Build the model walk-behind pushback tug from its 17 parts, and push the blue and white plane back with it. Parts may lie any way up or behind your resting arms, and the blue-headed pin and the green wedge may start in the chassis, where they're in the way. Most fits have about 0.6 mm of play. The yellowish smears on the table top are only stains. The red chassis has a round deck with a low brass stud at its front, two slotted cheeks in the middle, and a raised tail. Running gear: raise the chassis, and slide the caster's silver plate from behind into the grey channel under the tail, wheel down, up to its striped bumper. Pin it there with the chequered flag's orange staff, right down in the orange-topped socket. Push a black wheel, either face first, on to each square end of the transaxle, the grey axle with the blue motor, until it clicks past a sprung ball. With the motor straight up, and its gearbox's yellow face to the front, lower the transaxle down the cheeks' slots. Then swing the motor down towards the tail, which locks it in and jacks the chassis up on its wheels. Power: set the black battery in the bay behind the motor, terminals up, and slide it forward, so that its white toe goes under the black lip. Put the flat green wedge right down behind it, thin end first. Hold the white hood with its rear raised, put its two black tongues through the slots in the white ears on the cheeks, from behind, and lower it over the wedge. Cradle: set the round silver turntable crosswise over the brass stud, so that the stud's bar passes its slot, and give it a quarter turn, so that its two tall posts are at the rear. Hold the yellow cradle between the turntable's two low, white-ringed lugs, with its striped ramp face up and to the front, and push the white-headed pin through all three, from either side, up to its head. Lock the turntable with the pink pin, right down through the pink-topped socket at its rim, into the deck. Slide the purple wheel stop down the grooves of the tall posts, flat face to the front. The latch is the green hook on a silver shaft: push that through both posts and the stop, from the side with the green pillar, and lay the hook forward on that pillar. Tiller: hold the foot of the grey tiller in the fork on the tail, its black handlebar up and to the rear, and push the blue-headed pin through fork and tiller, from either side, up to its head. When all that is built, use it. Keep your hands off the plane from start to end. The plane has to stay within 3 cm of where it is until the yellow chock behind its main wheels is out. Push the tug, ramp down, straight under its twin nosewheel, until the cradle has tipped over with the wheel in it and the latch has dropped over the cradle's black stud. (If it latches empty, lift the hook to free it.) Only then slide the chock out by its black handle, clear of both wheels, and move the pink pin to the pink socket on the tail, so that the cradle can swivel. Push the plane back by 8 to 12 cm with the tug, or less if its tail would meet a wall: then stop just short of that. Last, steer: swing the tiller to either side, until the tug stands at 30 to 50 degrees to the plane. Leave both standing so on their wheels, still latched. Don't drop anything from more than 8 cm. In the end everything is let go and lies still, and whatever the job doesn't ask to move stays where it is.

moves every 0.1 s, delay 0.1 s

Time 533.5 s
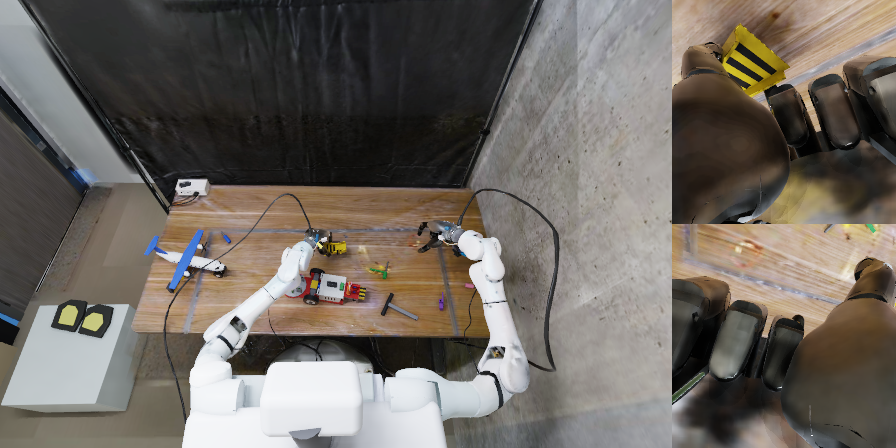C556 R584781416467594495486490401066e614748296 L497824432528596500491502600047e420774324

L467488490499499499490
L466487490499499499490
L467487491499499499490
L467487490500499499490
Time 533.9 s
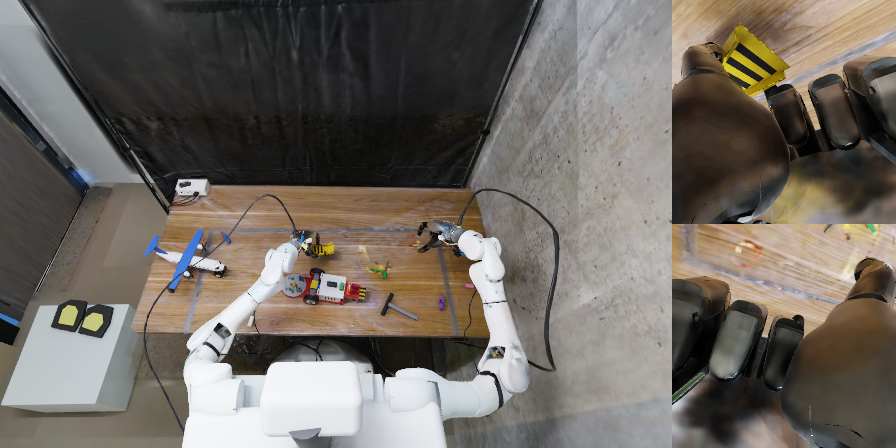C556 R584781416467594495486490401066e614748296 L484820427529596499490504599047e409774319

L466486490500499499490
L467487490499499499490
L467487490
L466487490500499499490
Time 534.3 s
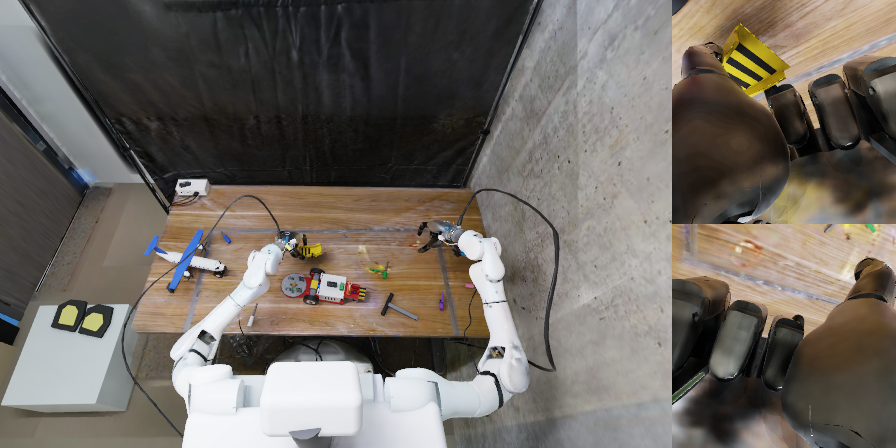C556 R584781416467594495486490401066e614748296 L472816423531595498489506599047e399772313

L466488490500498499490
L466488490
L466487489499499500490
L466487490
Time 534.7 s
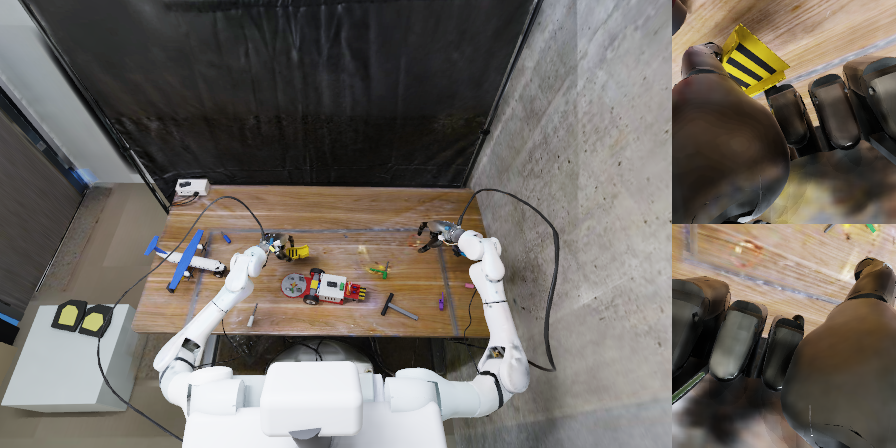C556 R584781416467594495486490401066e614748296 L459811418532595497487507599047e390770306

L466486491500499500490
L466487490500499499490
L468488491500498499490
L478492495
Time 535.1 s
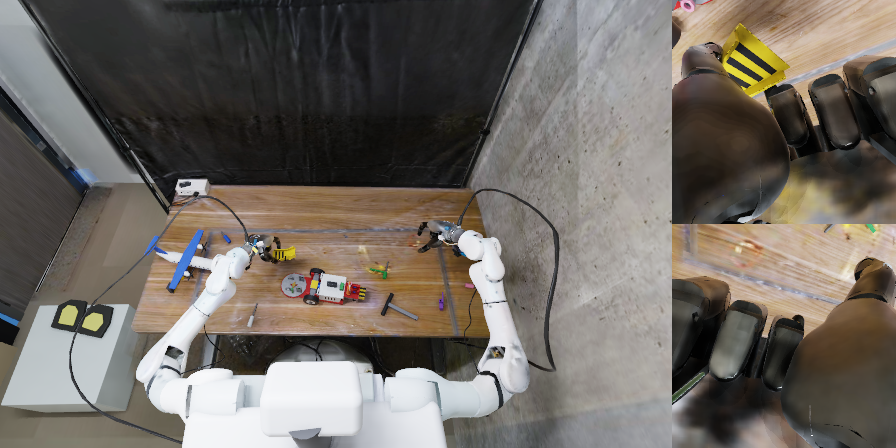C556 R584781416467594495486490401066e614748296 L447807413534594496486509599047e383765299

L484494496e489489493
L486494495e489488493
L483493496500500501490
L487494497
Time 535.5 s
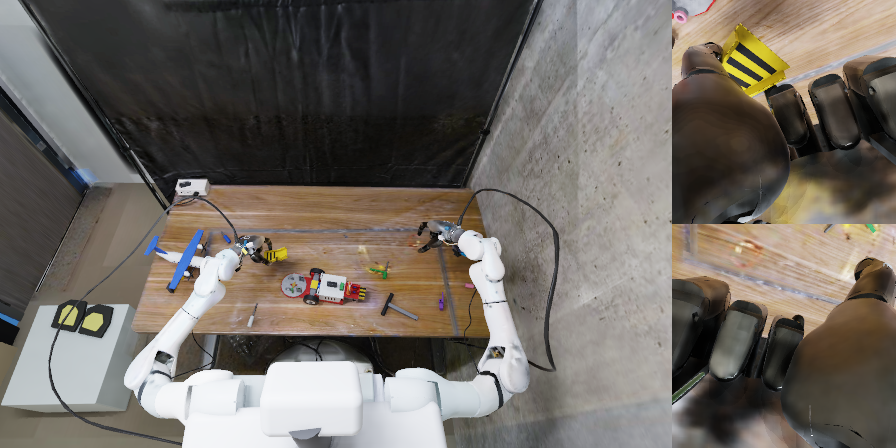C556 R584781416467594495486490401066e614748296 L440805411534594497485509598047e379762295

L490495497
L492496497500500500490
L493496498
L493496498
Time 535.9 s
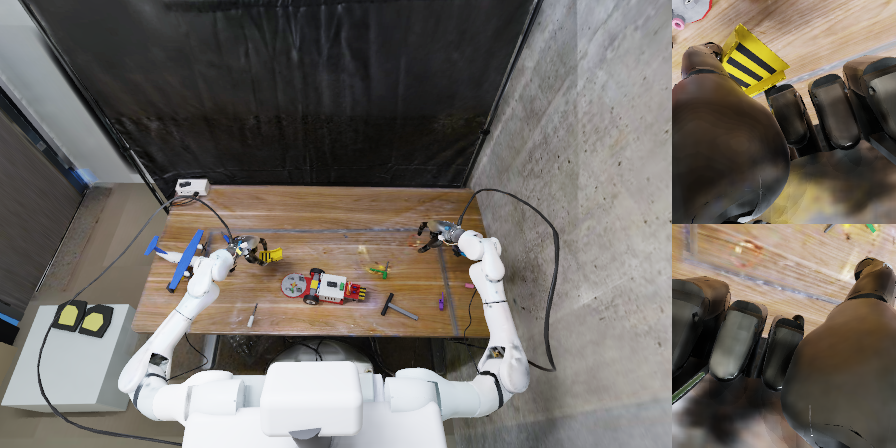C556 R584781416467594495486490401066e614748296 L436803410534594496484510598047e377760293

L493496498500500500490
L494496499
L497497500
L499498500
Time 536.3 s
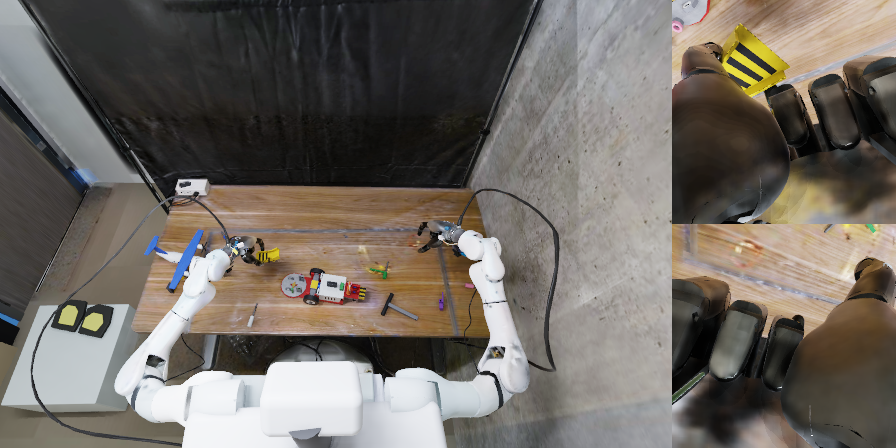C556 R584781416467594495486490401066e614748296 L434802409534594496484510598047e376758292

hold
hold
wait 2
R487496495502496499462
R473492490503493497462
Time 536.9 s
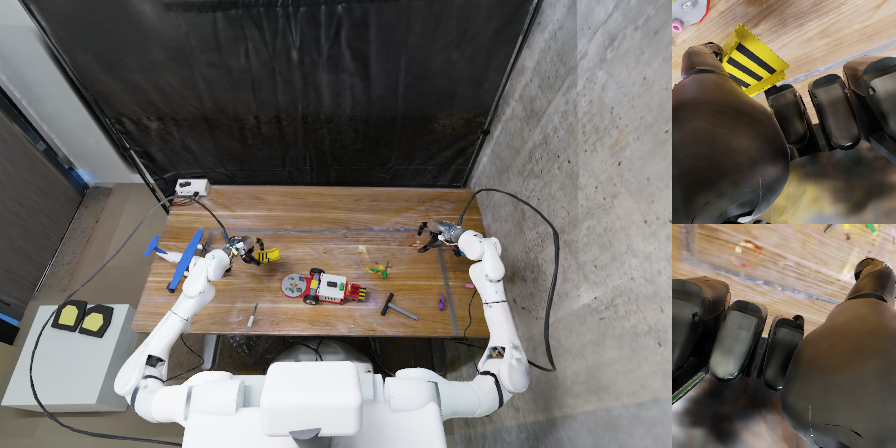C556 R583781415467594495487491401055e614748296 L434802409534594496484510598047e375758292

R466490487503491496485
R466493486503491496500
R466494486504490496500
R465496486504490496500
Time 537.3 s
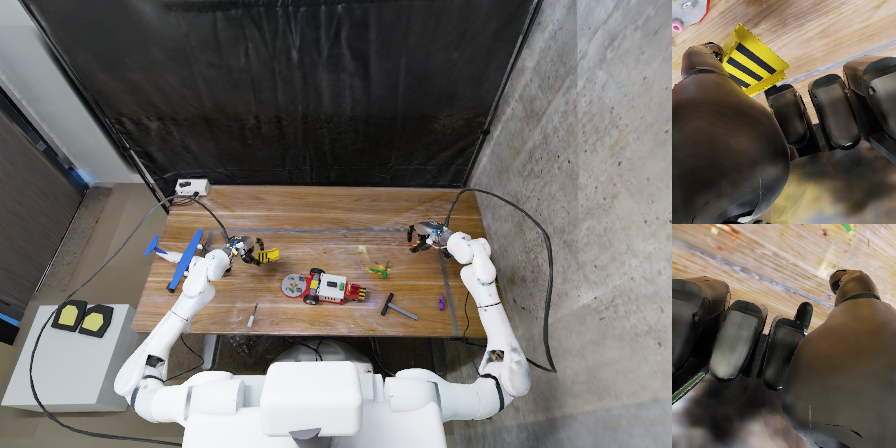C556 R571778410472596496498496400027e615748294 L434802409534594496484510598047e375758292

R465498486503491496500
R465500485503491496500
R465502485503490496500e497507499
R464504485504490496500e497507500
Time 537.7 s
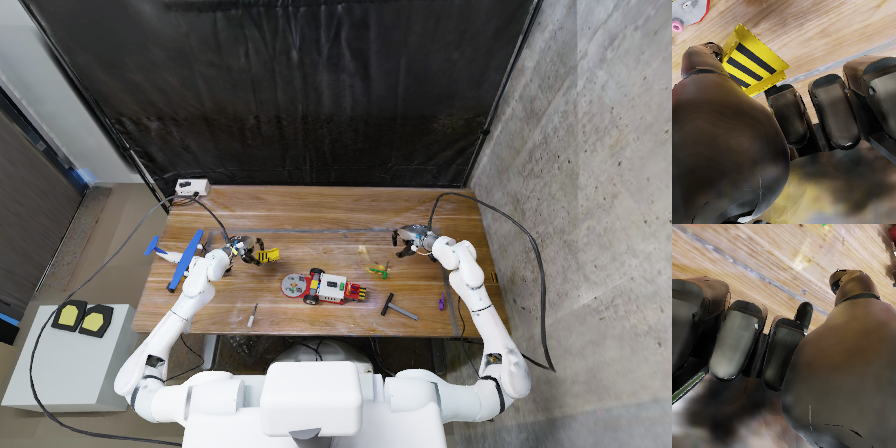C556 R557777405477597498511500401027e615749293 L434802409534594496484510598047e375758292

R463504486504490497500
R464504486503490496500
R464506486503490496500
R464504487504490496500
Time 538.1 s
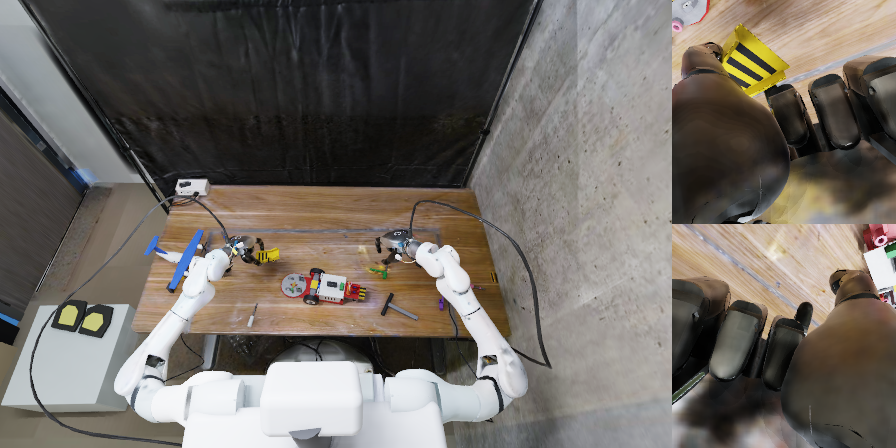C556 R544779399483598500524504403027e614750294 L434802409534594496484510598047e375758292

R465504486504491496500
R465505486504491496500
R464506486504490496500
R464506486503490496500
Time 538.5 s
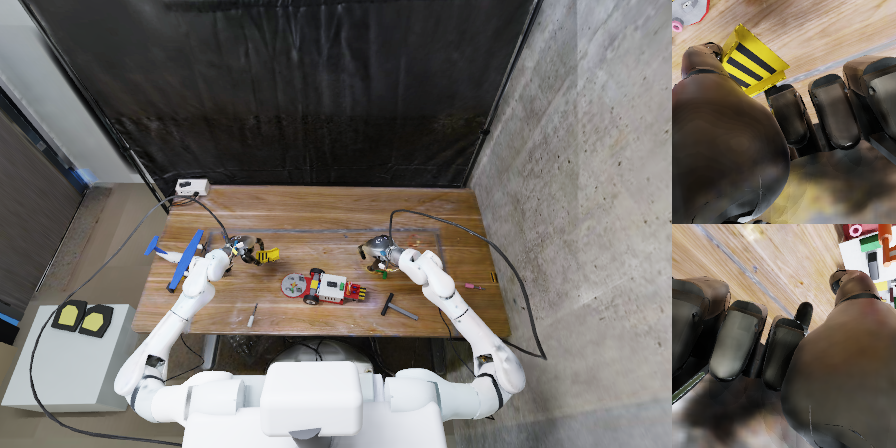C556 R530781393488599503536508407027e613751296 L434802409534594496484510598047e375758292

R464506487503490496500
R464506487504490497500
R464506487504490497500
R464507486504490497500
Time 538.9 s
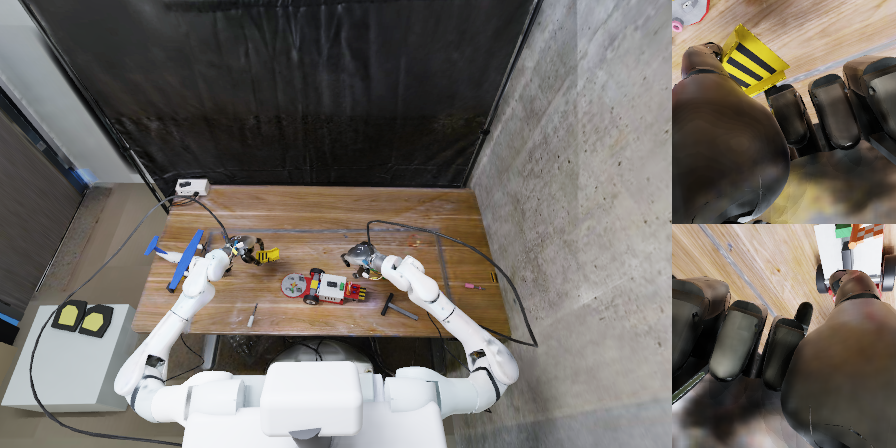C556 R517785388493599507549509413027e611753301 L434802409534594496484510598047e375758292

R464508486504490497500
R464508486503491497500
R464509486503491496500
R463508487504490497500
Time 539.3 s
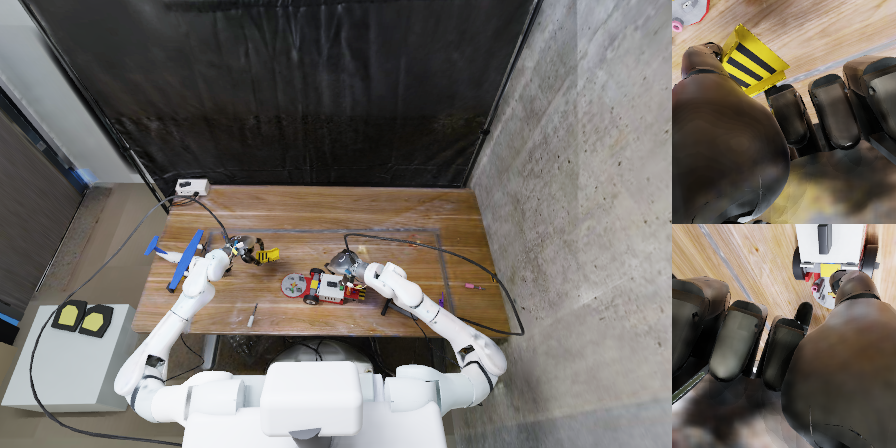C556 R504789382497599511559511420027e606758306 L434802409534594496484510598047e375758292

R463508486504490497500
R464510486503491497500
R463511486503490497500
R464511486503490497500
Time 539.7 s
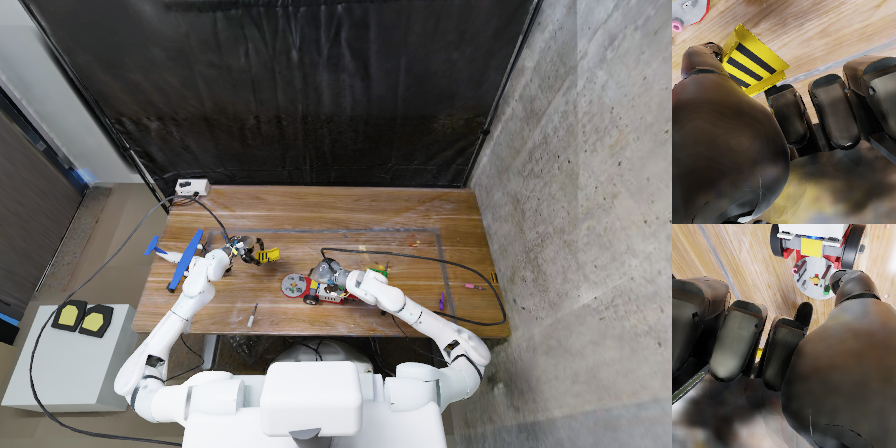C556 R491793377500599516570511429027e599764312 L434802409534594496484510598047e375758292

R466512487503491497500
R465513487503491497500
R466513487503491497500
R466514487503491497500
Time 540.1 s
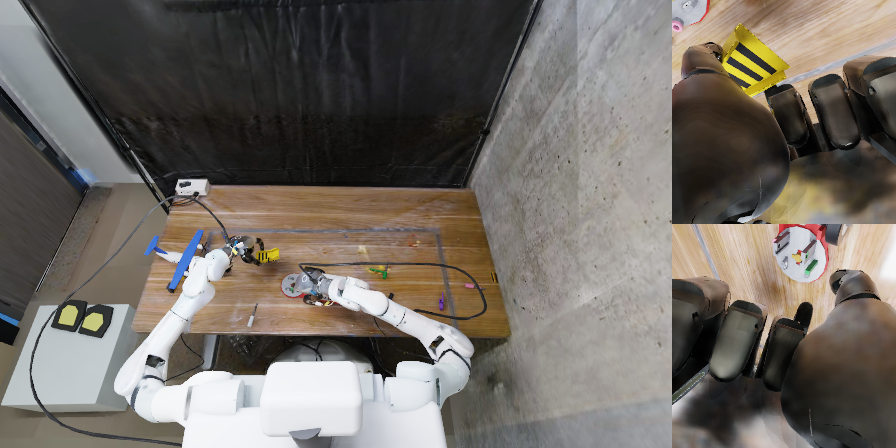C556 R478798371502598521578511439027e590769316 L434802409534594496484510598047e375758292

R466514487503491497500
R467515486502491496500
R467515487503491496500
R467516488503491497500
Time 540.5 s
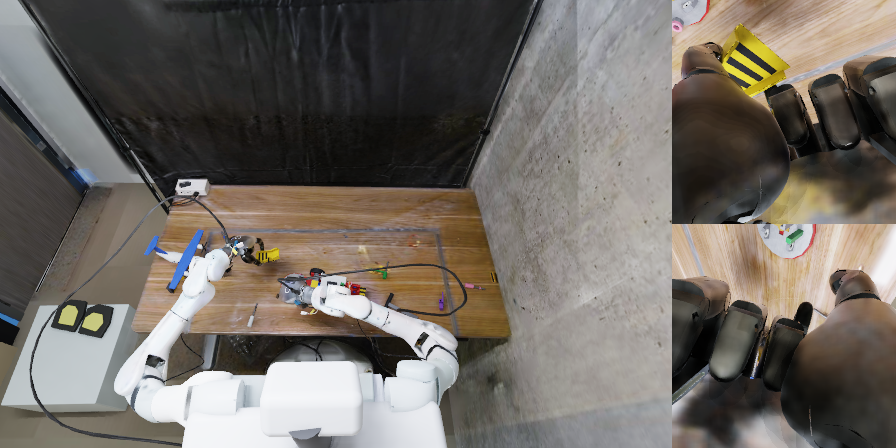C556 R466804366504597525586509449027e580773320 L434802409534594496484510598047e375758292

R467516487503491497500
R468517488503492497500
R467517487503492497500
R468518487502492497500e476500512
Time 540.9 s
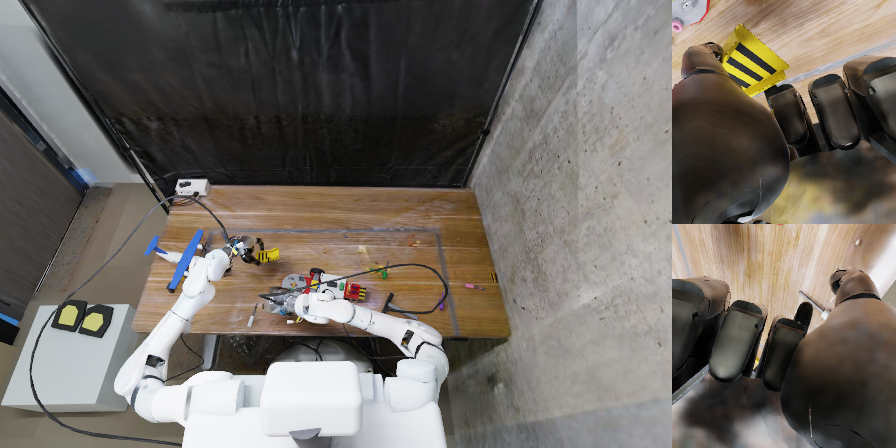C556 R454811361505595531591508460027e571776323 L434802409534594496484510598047e375758292

R468519487502491497500e476498512
R470520490504492496500
R472519490503492496500
R472520488502492497500
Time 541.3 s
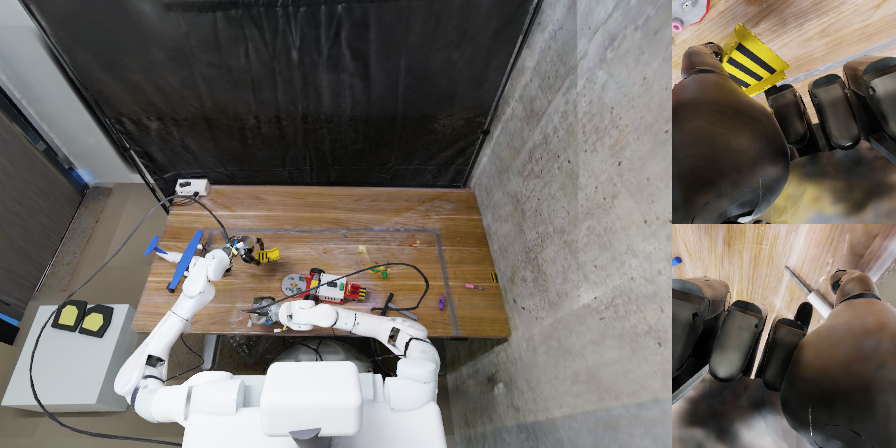C556 R442819356506594535595505470027e561776326 L434802409534594496484510598047e375758292

R474520492503493498500
R478519492503494498500
R487512494501497498500
R490510496501497498500
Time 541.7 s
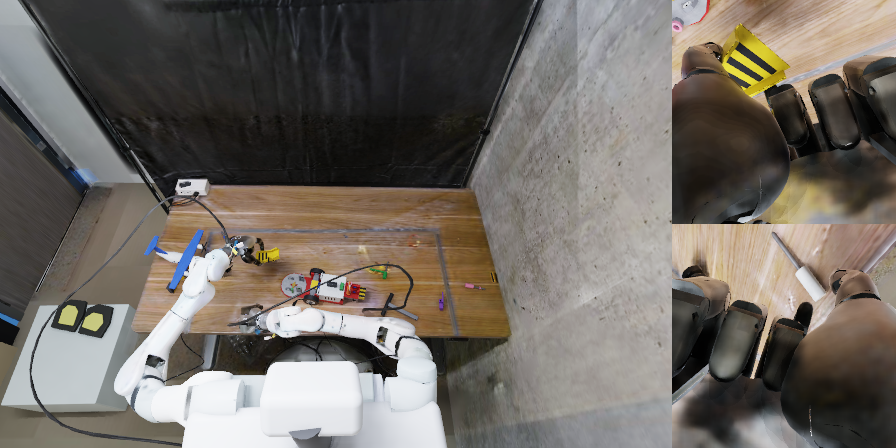C556 R433826352506592538598503479027e553776327 L434802409534594496484510598047e375758292

R489510497501497499500
R490510497501497499500
R492508497
R493506498501498499500
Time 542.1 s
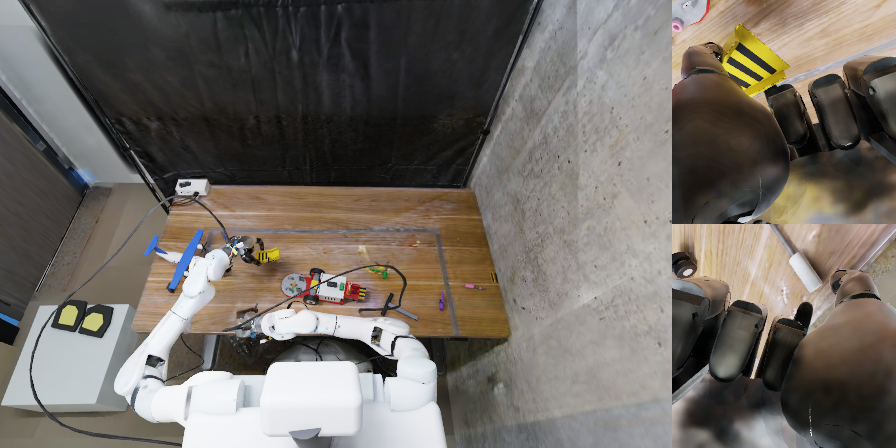C556 R429830351506592539598502482027e549776327 L434802409534594496484510598047e375758292

R494506498
R495505499501498499500
R495505499
R494505499501499499500
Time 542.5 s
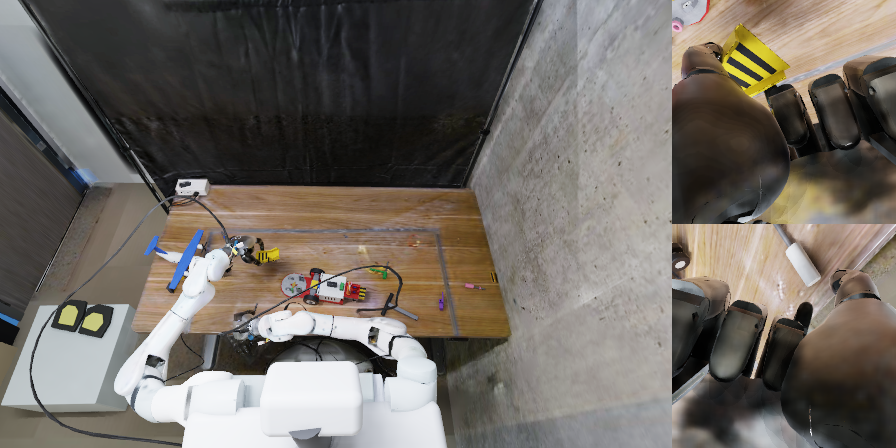C556 R427832350506591540599501485027e547776327 L434802409534594496484510598047e375758292

R496504499
R498502499
hold
hold
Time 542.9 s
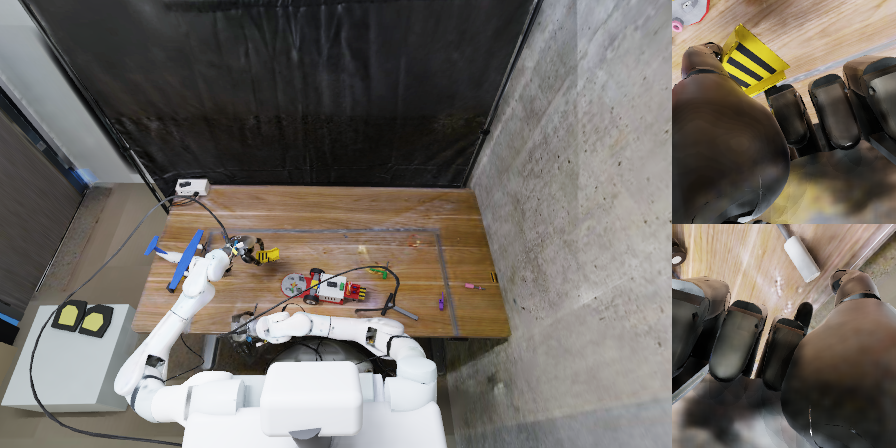C556 R426833349506591541599500485027e545776327 L434802409534594496484510598047e375758292

hold
R496504509
R493506516
R493506519
R496502512
R498505507
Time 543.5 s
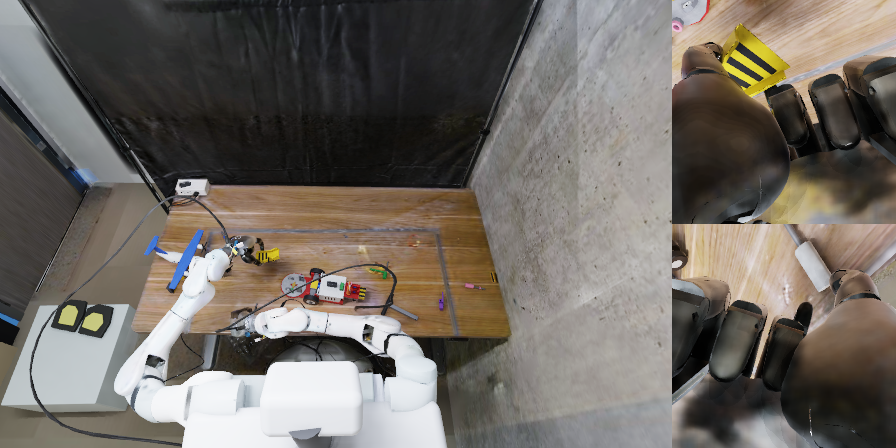C556 R423836354506591541599500485027e543775328 L434802409534594496484510598047e375758292

R499508505
R501509506
R501505504
R501505503
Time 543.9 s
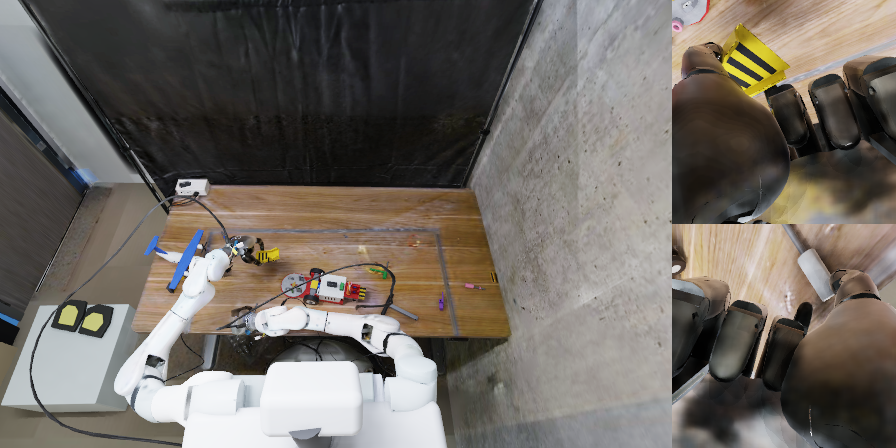C556 R423838356506591541599500485027e542775329 L434802409534594496484510598047e375758292

R500506503
R501507503
R501507503
R501504502
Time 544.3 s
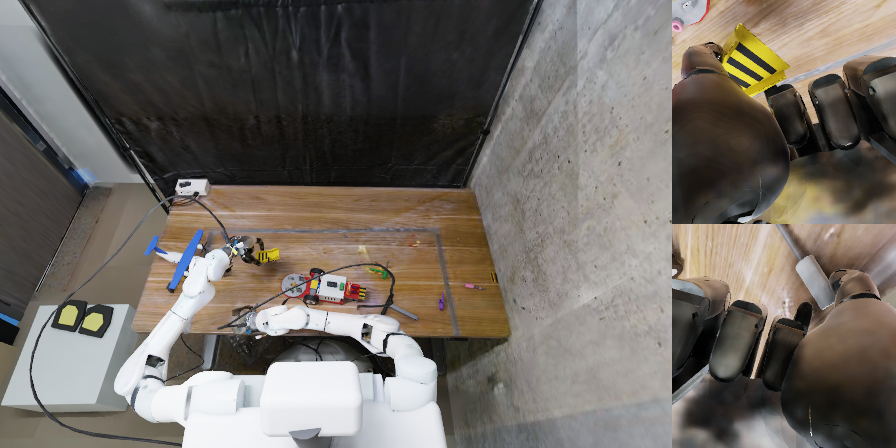C556 R423840357506591541599500485027e542775329 L434802409534594496484510598047e375758292

R501502501
hold
hold
hold
R500500500500501500472
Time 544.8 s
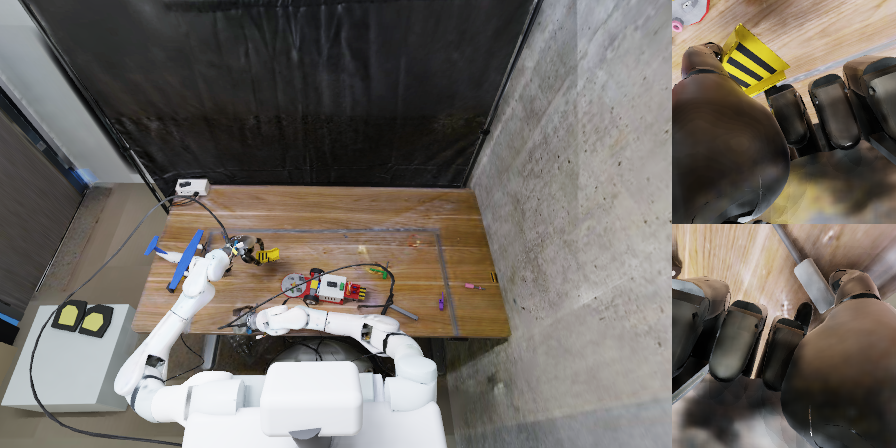C556 R423841358506591541599500485027e542775328 L434802409534594496484510598047e375758292

R500500500500501500472
R500500499500500500489
R499500499500500500489
R499500499500500500489
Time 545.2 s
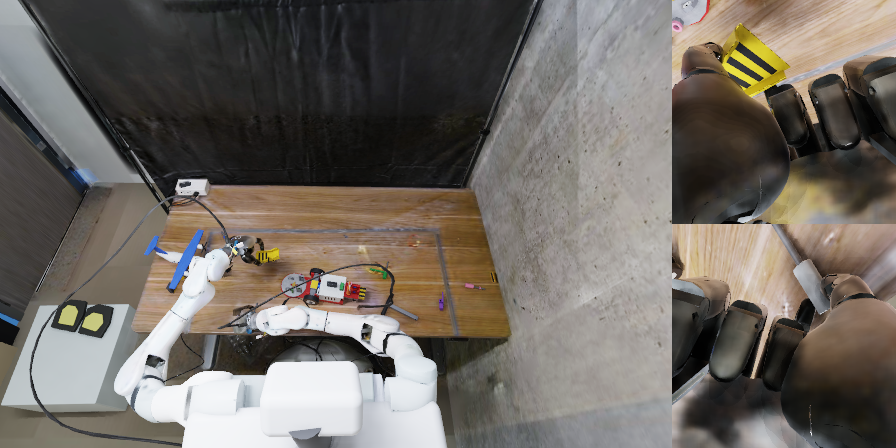C556 R423841358506591541599500485013e542775328 L434802409534594496484510598047e375758292

hold
hold
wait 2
R500491500 L506513496501504498490
R500482500 L513526491503509496490
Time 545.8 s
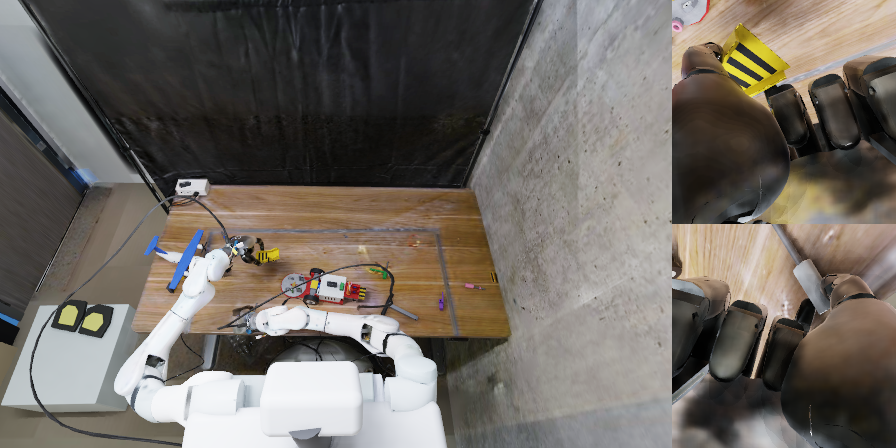C556 R423841358507591541599500485013e542775329 L434802409534594497486509599047e376759291

R499476501 L514535487502510496490
R508479505501500498490 L514538486501510496490
R517483506501500494490 L515537487502511496490
R520485507501500493490 L515537487502510496490
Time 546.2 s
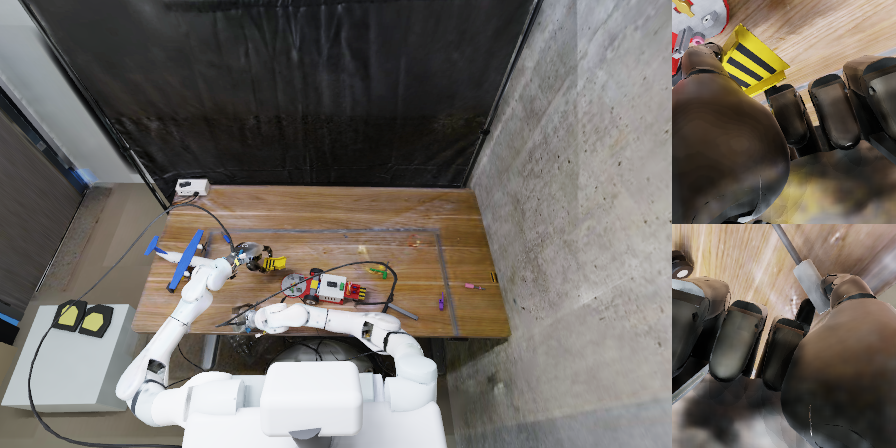C556 R426834357509591541599497485013e543773330 L440813406538592496501504600047e377761289

R525489509502500492490 L513536488502509496490
R532494510502499489490 L512536489501508496490
R531497510501499489490 L510531491501506497490
R530496511502500490490 L506525496500503498490
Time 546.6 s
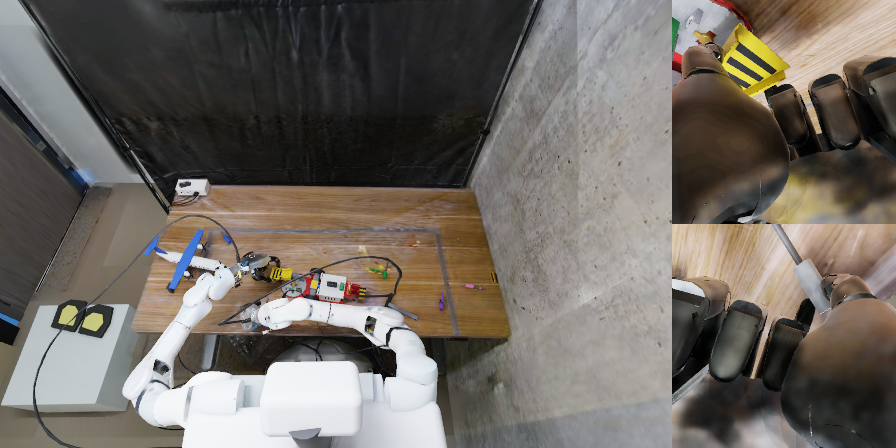C556 R437832360522588542597483485013e545770334 L445825402542590495514500599047e379765289

R532496510502500490490 L502522498
R531498508502499490490 L500520500
R517498507501500494490 L501512499
R511502508501500496490 L502505500
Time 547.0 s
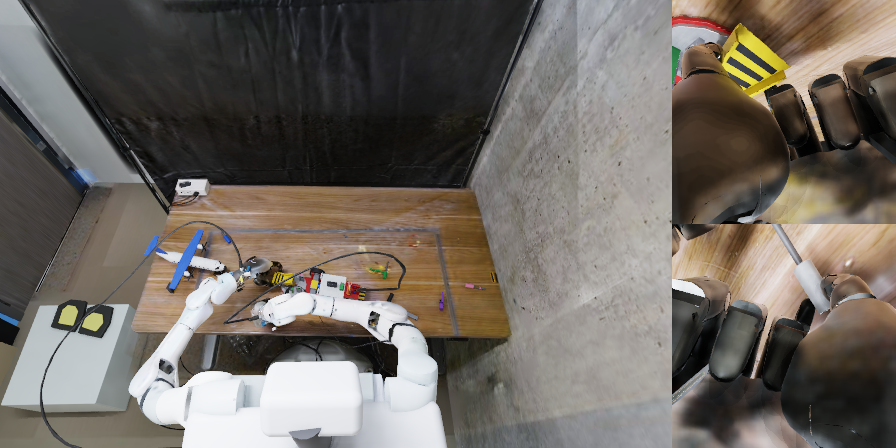C556 R448832363533583544594470485013e547768336 L446833401543590494515500599047e381767290

R511507508501500496490e503492507
R513508509500500496490e504492508
R510505508
R505505508
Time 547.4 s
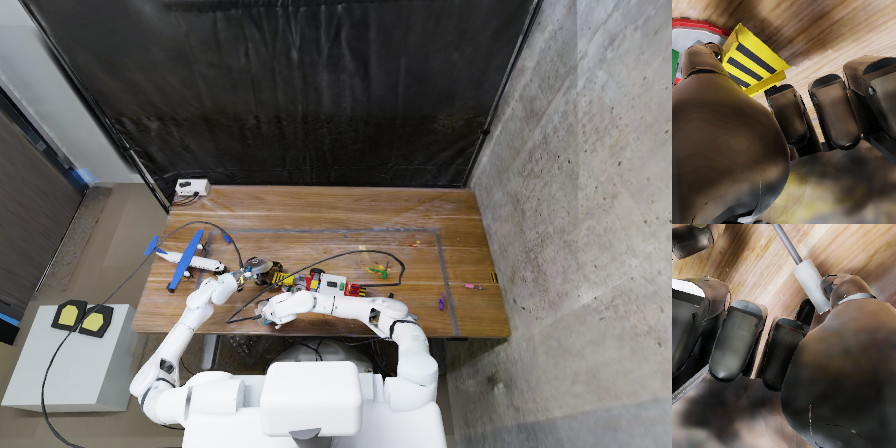C556 R452834365537581545593466485013e548766338 L446834401543590494515500599047e382767290

R502507506
R502507506
R502506505
R502506505
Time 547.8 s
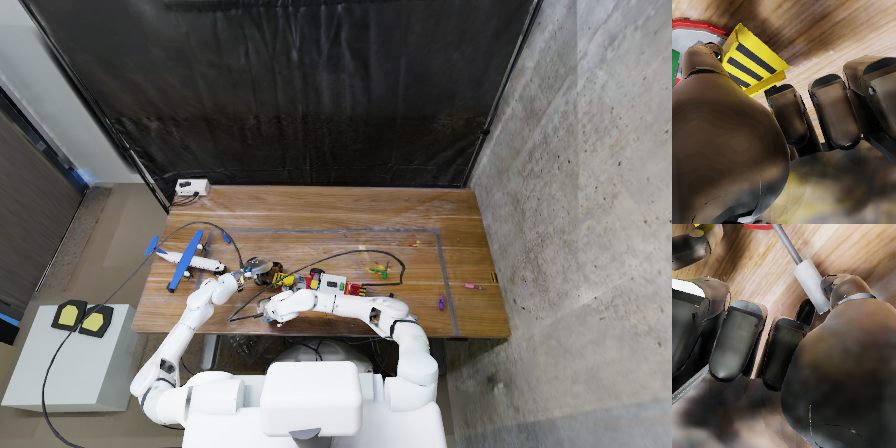C556 R453837367537581545593466485013e548765338 L446834401543590494515500599047e382767290

R502506505
R502505504
R501502503
hold
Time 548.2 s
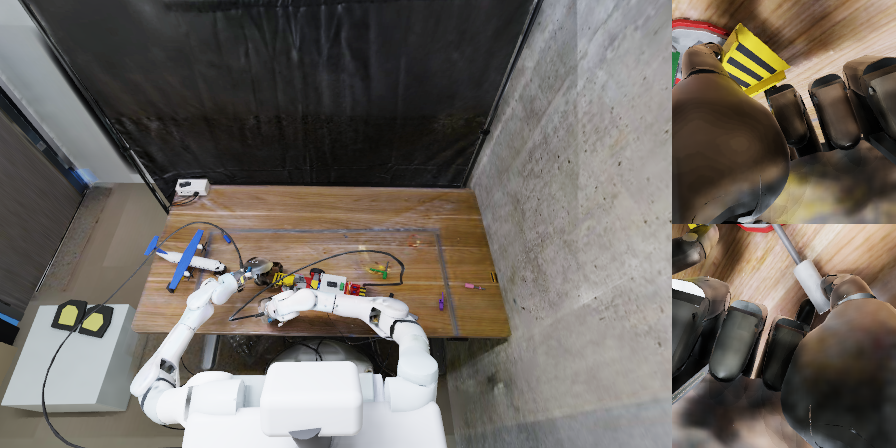C556 R453839369537581545593466485013e548766338 L447834401543590494515500599047e382767290

hold
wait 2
L499501498500499501490
L499502497499497501490
L499504497
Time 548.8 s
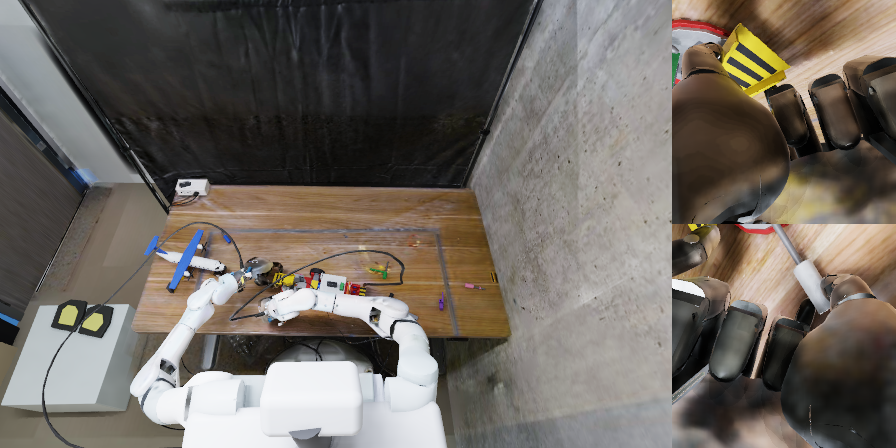C556 R453839369537581545593466485013e548765339 L447834401543590494514500599047e382768290

L499505498
L499505499
L499506499
L500505499
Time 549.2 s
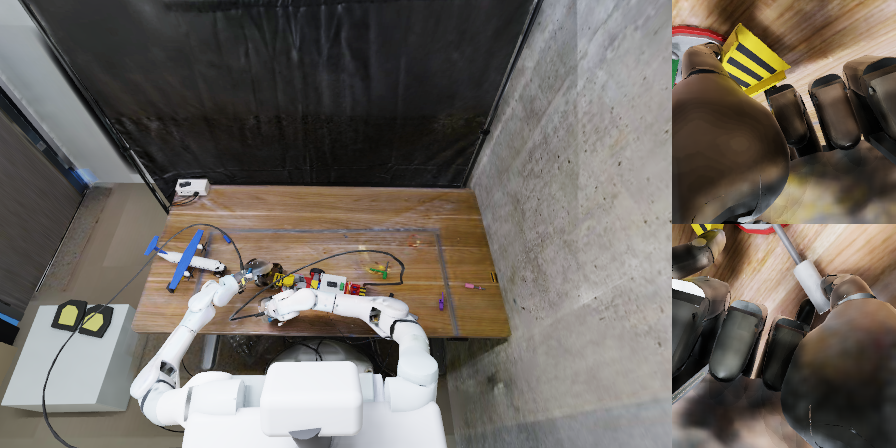C556 R453839369537581545593466485013e548765339 L446836400543590494513500599047e382768289

L500504499
L500504499
L500505499
L500507500
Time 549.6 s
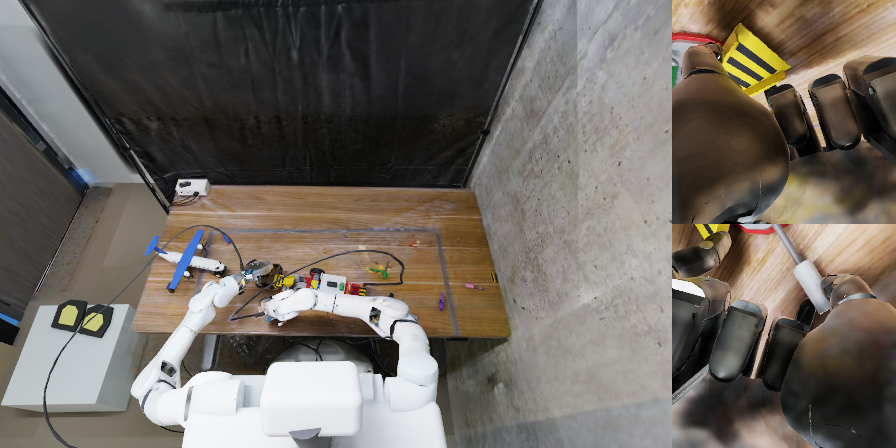C556 R453839369537581545593466485013e548765339 L446837400543590494513500599047e382768289

L500508500
L500506499
L500502499
hold
